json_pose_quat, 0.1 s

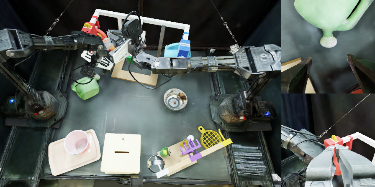R 157 111 383, 67 75 0, 75 -67 0, 0. L 196 219 86, 2 24 -97, 36 91 23, 57. Camera -317 -1 840, 45 -1 -89, 2 -100 2
{"right": {"position": [0.157, 0.111, 0.383], "rotation": [0.289, -0.645, -0.289, -0.645], "gripper": 0.000}, "left": {"position": [0.196, 0.219, 0.086], "rotation": [0.011, -0.181, -0.976, -0.121], "gripper": 0.057}}

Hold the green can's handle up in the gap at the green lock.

{"left": {"position": [0.195, 0.221, 0.085], "rotation": [0.011, -0.185, -0.975, -0.126], "gripper": 0.058}}
